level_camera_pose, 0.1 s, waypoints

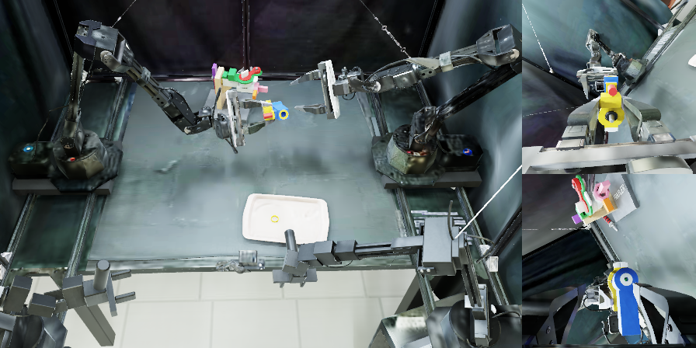R 107 806 969, -89 38 24, 22 83 -51, 58. L 19 826 919, 99 -13 4, 14 85 -50, 34. Camera 1017, 0 76 65, 100 0 0
R527701492411538524522583449058 L505706480599487504514585450034

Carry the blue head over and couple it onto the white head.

R526704488408532522518585451058 L505705480599484504516585449000
